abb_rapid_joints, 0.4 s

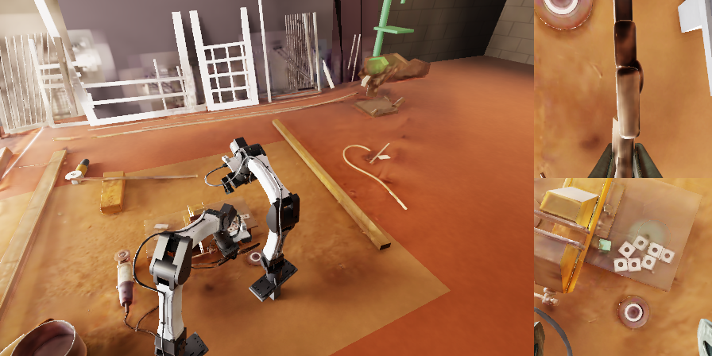R joints -13 76 99 -84 -6 -11, 272 -274 419, 49 0 -87, -1 -100 0, 98. L joints -64 107 86 -58 10 37, 145 -137 207, -7 -24 -97, -98 21 2, 13. Camera -492 291 1126, 59 -57 -58, -70 -72 0
T_ROB_R: MoveAbsJ [-12.7,76.1,99.0,-84.3,-6.1,-10.6], vmax, fine, tool0;
T_ROB_R: g_MoveTo 98.2;
T_ROB_L: MoveAbsJ [-64.3,107.3,85.8,-57.8,9.9,37.1], vmax, fine, tool0;
T_ROB_L: g_MoveTo 12.7;

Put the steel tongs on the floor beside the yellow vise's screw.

T_ROB_L: MoveAbsJ [-66.7,120.6,91.0,-51.6,11.1,40.6], vmax, fine, tool0;
T_ROB_L: g_MoveTo 0.5;
